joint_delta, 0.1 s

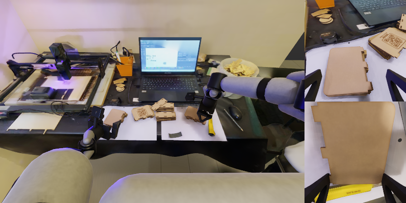R joints -52 26 -68 -64 13 48 -44, 538 -197 34, 1 2 -100, 89 -46 0, 71. L joints 33 45 10 -123 28 9 -15, 486 252 67, 87 -34 -36, -36 -93 -1, 89. Torso joints 680. Base. Camera 63 60 624, 70 0 -72, 0 -100 0

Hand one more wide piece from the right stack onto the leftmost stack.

R482528483444512486500494 L490540503463512551469501 B500500500
